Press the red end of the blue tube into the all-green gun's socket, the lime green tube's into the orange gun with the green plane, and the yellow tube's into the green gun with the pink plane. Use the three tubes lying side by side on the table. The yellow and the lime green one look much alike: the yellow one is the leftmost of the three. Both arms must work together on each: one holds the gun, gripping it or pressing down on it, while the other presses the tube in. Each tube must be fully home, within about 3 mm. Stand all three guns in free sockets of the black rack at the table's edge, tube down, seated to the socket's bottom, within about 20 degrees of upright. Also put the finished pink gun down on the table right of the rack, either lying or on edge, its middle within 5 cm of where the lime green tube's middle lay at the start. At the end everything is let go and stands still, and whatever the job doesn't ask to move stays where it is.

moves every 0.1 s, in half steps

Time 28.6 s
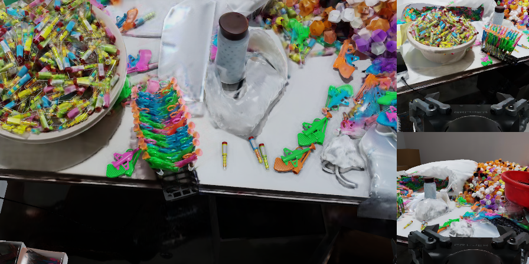C562 R593729325480525595598503520103e591741170 L398729309538556574590497456104e392702168

R477510518494502500460
R454520533490504501460
R439516541490504499460e543502539
R439518541490504499460e567486541
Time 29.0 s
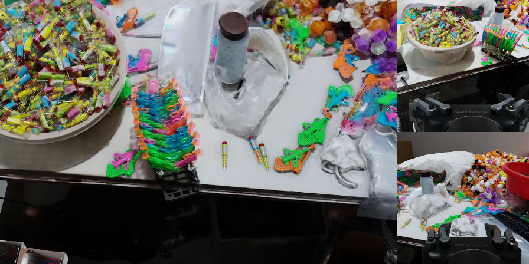C562 R585733331484532594599504515056e597742176 L398729309538556574590497456104e392702168

R435522539488502499463
R437522539488502501476
R437520539488502499491e586470580
R439522539488502499500e577474595
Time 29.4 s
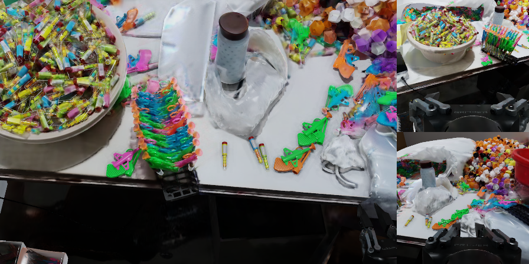C562 R574739339488540591599506511026e613738191 L398729309538556574590497456104e392702168

R439522539490502499500
R443524538486502499500
R439524539484502499500e543482627
R452518536486502497500
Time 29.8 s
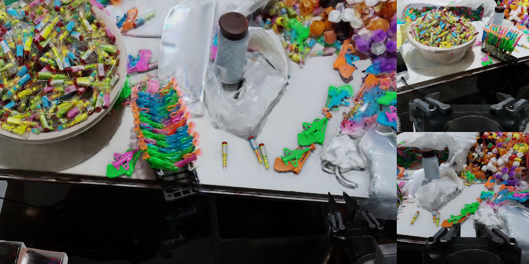C562 R562744346490550586599507508026e621736213 L398729309538556574590497456104e392702168

R448522534482502499500
R445524536478502500500e504484630
R458516531484500499500e502482602
R460516529480500497500
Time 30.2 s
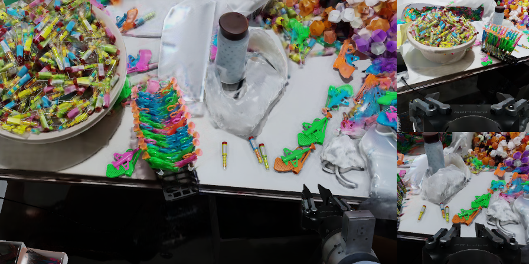C562 R552749352491563577600508505026e621734236 L398729309538556574590497456104e392702168

R448528528472502500500
R462512527482502499500
R464512527482500499500e480472586
R450518528474500498500e467466603
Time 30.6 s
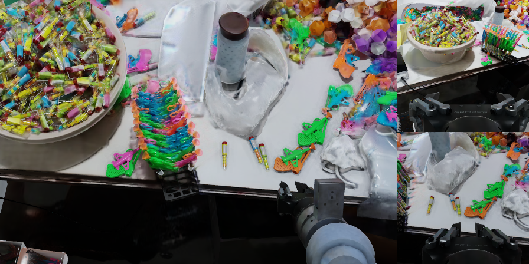C562 R542754355491575565600509504026e615731255 L398729309538556574590497456104e392702168

R460510529480502497500
R456506531480502499500
R448512532476502498500e481414600
R450502536480500497500e481404596
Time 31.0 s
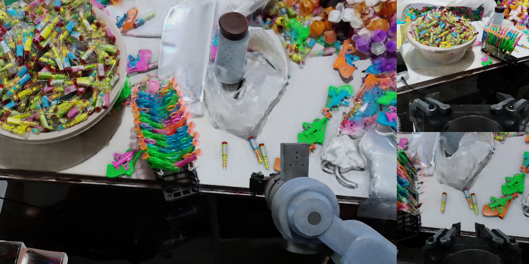C562 R530756360491585551600509502026e608720275 L398729309538556574590497456104e392702168

R459500537480502495500
R456502535480502497500
R458500531484502497500
R474502526486502497500e469444544
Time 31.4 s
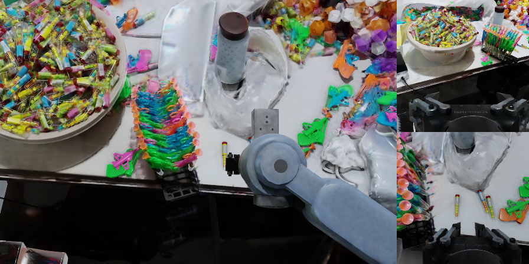C562 R522757365492591540600509501026e601709287 L398729309538556574590497456104e392702168

R485500517492502499500
R495506516
R489516511496500500500e493466515
R489518509e495454516
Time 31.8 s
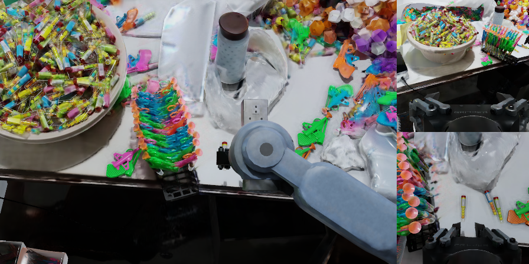C562 R517759368492593536600509500026e598701292 L398729309538556574590497456104e392702168

R499510514498502496500
R497510510
R493510509496500500500e493466513
R495510508e497454512
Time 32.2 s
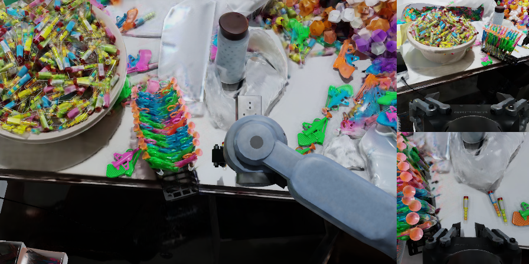C562 R516761369492594533600509500026e596696294 L398729309538556574590497456104e392702168

R503506512
R500504506
Re496488504
Re498488504
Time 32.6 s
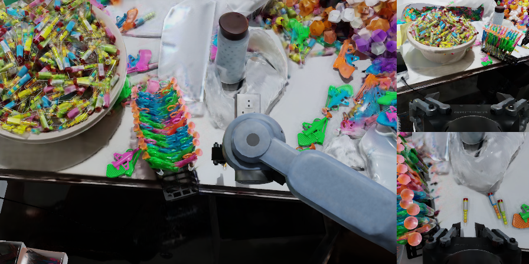C562 R516762370492594534600508500026e596692295 L398729309538556574590497456104e392702168

hold
hold
hold
L502502504e500502502
L507506512502498498500e498508506
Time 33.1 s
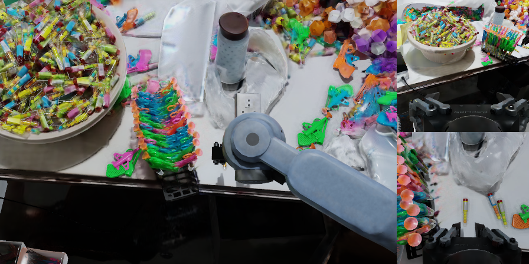C562 R516762371493594534600508500026e596692295 L398729310537556574590497457104e392703168

L514512525504498496500e495518512
L525516538505498492500e491528521
L534520552507498489500e488534529
L542524559507498489500e487540535
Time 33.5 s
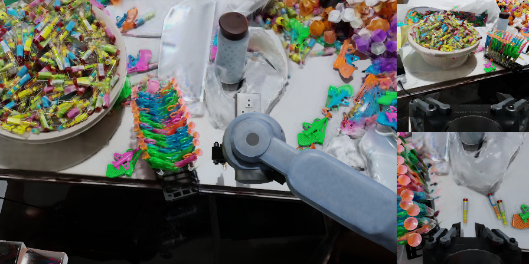C562 R516762371493594534600508500026e596692295 L402733319538551578591494459104e391708172

L553526566507498489500e487544541
L561526572509496487500e485548547
L572524575507496487500e486548553
L582526574505498488500e482546561
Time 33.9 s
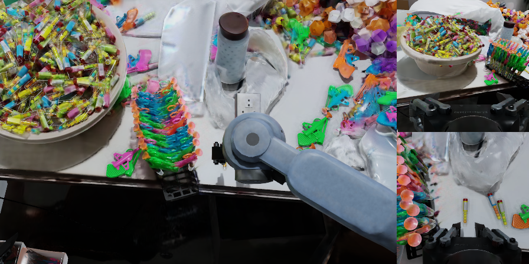C562 R516762371493594534600508500026e596692295 L411738332538544581592490463104e388716180

L590524574505500490500e483544567
L593524571503498490500e483540571
L597522565501498492500e484536575
L598522557e484530577
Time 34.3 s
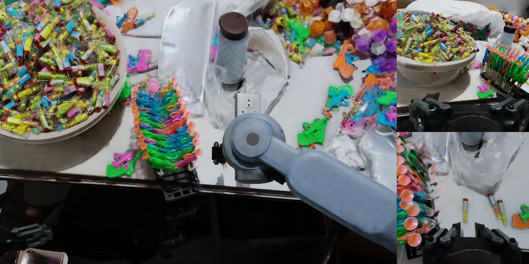C562 R516762371493594534600508500026e596692295 L428743346537540584593485466104e385725195

L596522549498500498500e484524579
L589522542498498500500e484518577
L587522532496498504500e485512575
L578524522494498506500e487506573
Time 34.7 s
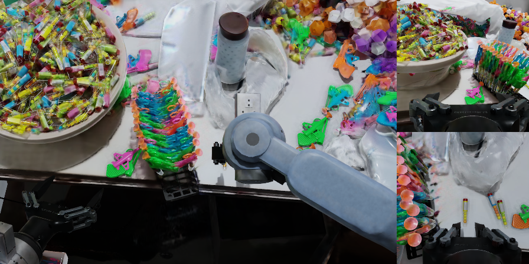C562 R516762371493594534600508500026e596692295 L446750356533543584594486470104e381728212

L567524515497500508500e487500567
L555524510497500510500e488496561
L544524505495498512500e488492559
L536522499495498512500e490490553
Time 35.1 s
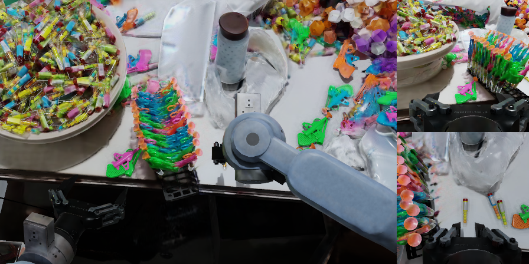C562 R516762371493594534600508500026e596692295 L455755358528549583596492473104e379728224

L528520498497498510500e491490543
L518516497497498510500e493490535
L512514495499498508500e494490529
L508508497498498506500e495492520
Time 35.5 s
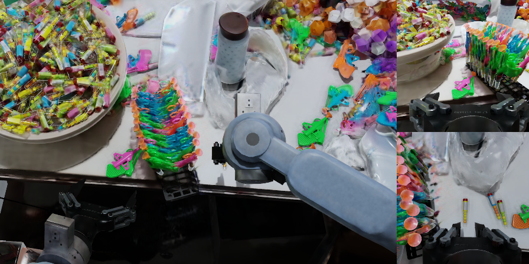C562 R516762371493594534600508500026e596692295 L458759357522552583597498475104e378726230

L506506498e497496514
Le498498506
hold
hold
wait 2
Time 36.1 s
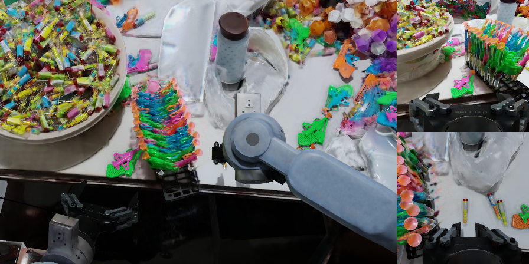C562 R516762371493594534600508500026e596692295 L459759357522553582597499475104e378726233

L498504504490498505475
L499508508482498505475
L503500516482496503482e506498558
L499502516486496503495e496482556
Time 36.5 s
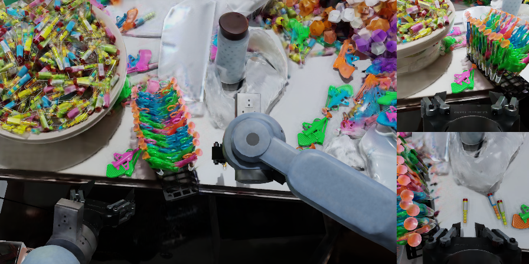C562 R516762371493594534600508500026e596692295 L459761358518563576597499477080e379727240

L499500516490498505500
L499504510488498505500
L503504510488498503500e495476544
L499502512490498503500e491464547
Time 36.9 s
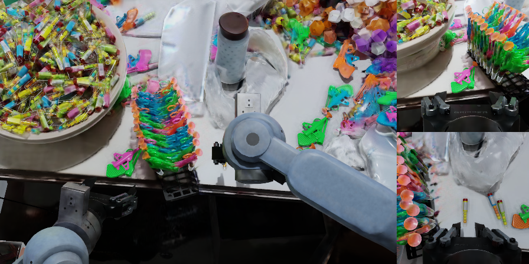C562 R516762371493594534600508500026e596692295 L459762360516570570598499479079e379724248

L495502514490498505500
L497502510492498503500
L503502510e492472523
L503506508e489466519
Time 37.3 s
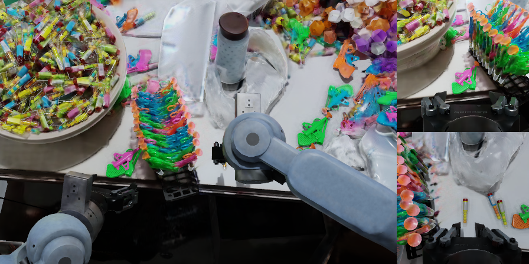C562 R516762371493594534600508500026e596692295 L459763361514573567598499480079e378719254

L499508508
L500510506498500502500
L501508508e495478516
L503508508e491468521
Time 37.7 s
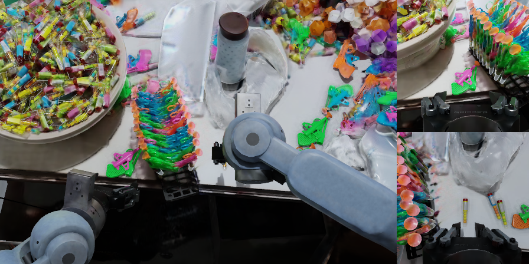C562 R516762371493594534600508500026e596692295 L459764362514573566598500480079e378716257

L496504506
hold
hold
hold
R498512502498500502500 L500502502492500501491
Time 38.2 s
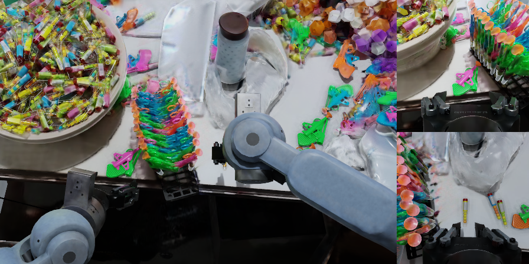C562 R516762371492594533600508500026e596692295 L459765363513575565598500480078e377713259

R496522506498500506500 L498502504486500503491
R497530508499498508500e508492497 L499494512486500503494e507478538
R497532508499498508500e508488497 L499494512486500503500e503466540
R503520508 L493494513492500505500
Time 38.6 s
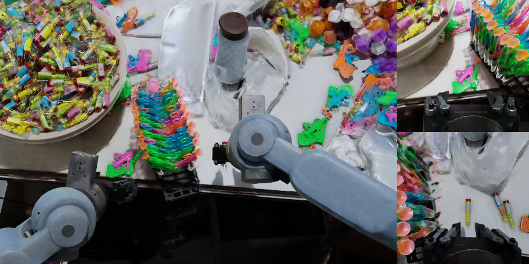C562 R515767372487594532599514501026e597691295 L458765364512581557598500480071e379709266

R501520508 L497496512486500505500
R497526508 L501502510478502504500
R494530504500500502500 L493492521482502505500e506404560
R496524502e496496502 L490504521488500507500
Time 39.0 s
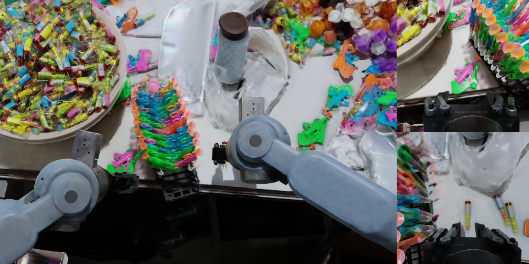C562 R514771374486593533599515500026e596693295 L459766365511588545598499479071e380697275

R498520502e496488504 L492514523492500507500
R500514504 L503526516492500503500
R496508502500498500493 L501524516
R498506498500498498493 L503526512e509482517
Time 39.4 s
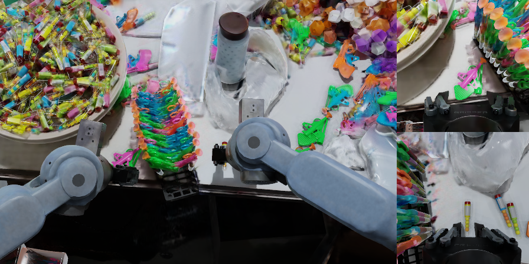C562 R514773375486593533599515500022e596691295 L458770368509590542598500479071e382693279

R500506496500500498495 L503526510e507476518
R496506496498500500480 L499522510
R496506496498498500481e496486504 L503520510
R498504496500498500490e498482504 L504514504500502500493
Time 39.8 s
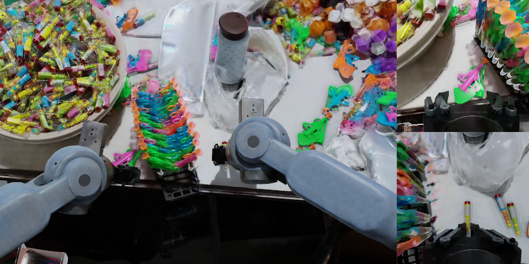C562 R514773375485593533599515500008e596690296 L458774370509590543598500479071e383691281

R500504496500500498493 L504508500498502500493e505474510
R498502496500500498493 L502508496498500500460e503466512
R498502496500498500493 L500510494498500502460
R500492494 L503512490498502500460
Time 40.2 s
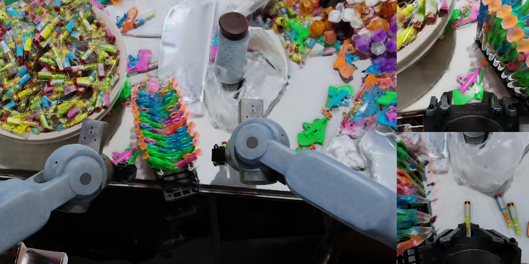C562 R514773375486593533599515500008e596689296 L458773371509590543598500480057e383686283

R502482494 L505512490498502500460
R500476494 L505512490496502500460e505476510
R498478496 L503512490e507470512
R500482494 L503512490
